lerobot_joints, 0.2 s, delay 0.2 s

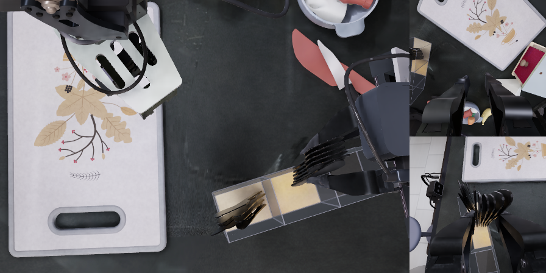R joints 20 -29 36 -4 35 18, -110 -117 259, -20 71 -67, 98 15 -14, 21. L joints -1 7 -12 2 94 -37, -12 78 252, 0 0 -100, 78 62 0, 21. Camera -116 -2 709, 7 -2 -100, 0 -100 2
{"right_j1.pos": 19.7, "right_j2.pos": -28.7, "right_j3.pos": 36.3, "right_j4.pos": -3.7, "right_j5.pos": 35.1, "right_j6.pos": 17.7, "right_grip.pos": 34, "left_j1.pos": -1.3, "left_j2.pos": 7.3, "left_j3.pos": -11.9, "left_j4.pos": 1.9, "left_j5.pos": 94.5, "left_j6.pos": -37.4, "left_grip.pos": 32}

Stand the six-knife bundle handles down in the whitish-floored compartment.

{"right_j1.pos": 22.7, "right_j2.pos": -25.0, "right_j3.pos": 31.8, "right_j4.pos": -4.2, "right_j5.pos": 41.5, "right_j6.pos": 13.7, "right_grip.pos": 0, "left_j1.pos": -1.3, "left_j2.pos": 7.3, "left_j3.pos": -11.9, "left_j4.pos": 1.9, "left_j5.pos": 94.5, "left_j6.pos": -37.4, "left_grip.pos": 32}
